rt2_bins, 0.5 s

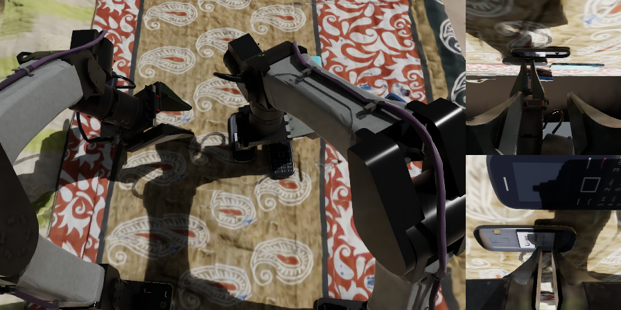R 316 19 26, 0 2 -100, -98 -18 -1, 11. L 327 136 85, 10 -58 -81, 98 18 0, 52. Camera 57 -2 646, 35 6 -94, 8 -100 -4

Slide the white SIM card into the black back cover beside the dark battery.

0 128 128 128 128 128 128 231 128 128 128 128 128 128 103
